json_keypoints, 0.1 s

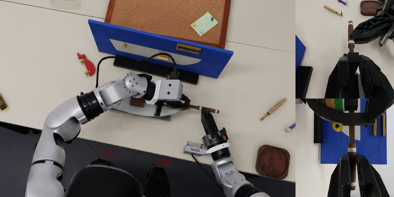R 300 -170 94, 87 49 -3, 3 1 100, 10. L 310 -113 118, 2 -88 -48, -100 -1 -2, 13. Camera 82 -54 940, 26 5 -96, 20 -98 0
{"right": {"points": [195.6, -229.3, 97.8, 299.7, -170.5, 79.6, 300.5, -170.2, 109.1]}, "left": {"points": [307.4, -7.7, 176.1, 293.5, -113.1, 118.0, 326.0, -112.7, 118.7]}}

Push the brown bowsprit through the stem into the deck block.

{"right": {"points": [196.5, -220.7, 97.8, 300.0, -160.5, 85.3, 300.5, -160.5, 105.3]}, "left": {"points": [307.2, -7.8, 176.1, 299.7, -113.0, 118.1, 319.7, -112.8, 118.5]}}
